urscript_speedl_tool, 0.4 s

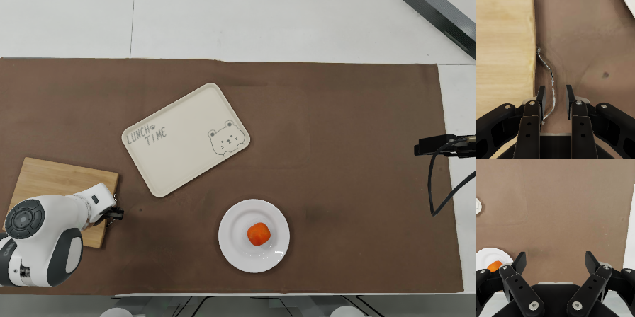R 409 501 93, -3 100 7, 100 3 -5, 88. L -374 828 -34, 1 100 0, 98 0 -18, 26. Camera 872, 2 99 16, 100 -2 0

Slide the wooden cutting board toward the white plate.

speedl(in_tool([0.000, 0.000, 0.000, 0.00, 0.00, 0.00]), a=5) # right
rq_move(0) # right
speedl(in_tool([-0.004, -0.001, 0.024, 0.00, 0.00, 0.00]), a=5) # left
rq_move(179) # left
